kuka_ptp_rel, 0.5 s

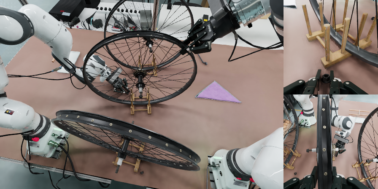R joints 51 -33 -13 -131 31 121 -71, 314 -154 491, -4 65 -75, 99 15 8, 30. L joints -6 33 -27 -130 -76 141 152, 353 118 18, -28 -74 -62, -93 36 -1, 19. Camera -105 -63 839, 48 8 -87, 16 -99 0

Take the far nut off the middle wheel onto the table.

R: GRIP(0.0)
L: PTP_REL {A1 -0.05, A2 -0.07, A3 0.03, A4 -0.06, A5 -0.06, A6 -0.02, A7 0.01}
L: GRIP(0.3)
